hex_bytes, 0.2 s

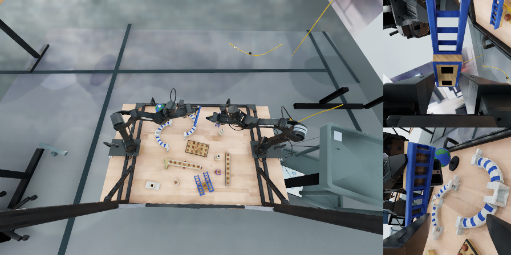R 116 866 456, -87 41 28, 48 83 29, 54. L 33 830 506, 95 13 30, -23 92 31, 31. Camera 1046, 0 91 41, 100 0 0

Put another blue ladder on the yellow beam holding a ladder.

84675D83A98A8A08974E78227D27AF9777FB71AFFF
